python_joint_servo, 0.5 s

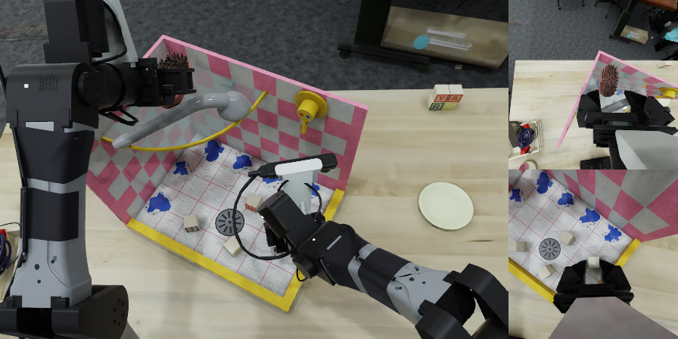R joints 45 99 57 -18 17 27, 330 5 35, 55 14 -83, 23 -97 -1, 35. L joints 0 102 130 -73 8 -1, 451 226 350, 69 -13 -72, -7 -99 11, 73. Camera 8 7 843, 49 9 -87, 5 -100 -7
right.servo_j([0.784, 1.727, 0.990, -0.308, 0.300, 0.478])
right.gripper.move(0.035)
left.servo_j([0.004, 1.788, 2.266, -1.278, 0.143, -0.013])
left.gripper.move(0.073)

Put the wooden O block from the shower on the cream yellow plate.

right.servo_j([0.779, 1.726, 0.994, -0.314, 0.306, 0.480])
right.gripper.move(0.018)
left.gripper.move(0.072)
